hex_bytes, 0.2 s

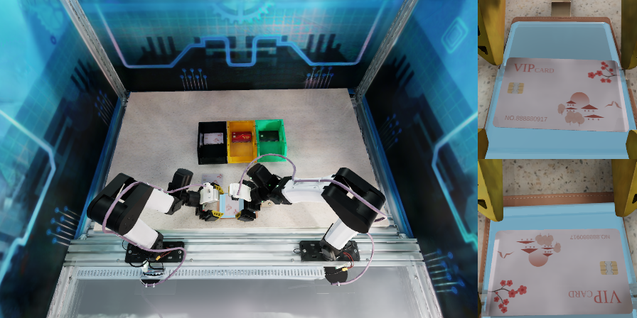R -12 917 338, -67 74 0, 0 1 100, 91. L -80 922 339, 88 48 2, 3 0 -100, 80. Camera 942, -1 86 50, 100 1 0

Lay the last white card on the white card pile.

7F880280480080080006F80080080080080080023F
